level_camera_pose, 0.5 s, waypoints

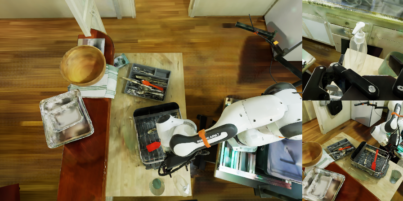R 146 979 -110, 27 61 -74, -94 0 -34, 84. Camera 1239, 0 96 29, 100 0 0
R536745222527561426406500466084

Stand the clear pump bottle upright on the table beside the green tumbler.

R538743222528560425406500466084
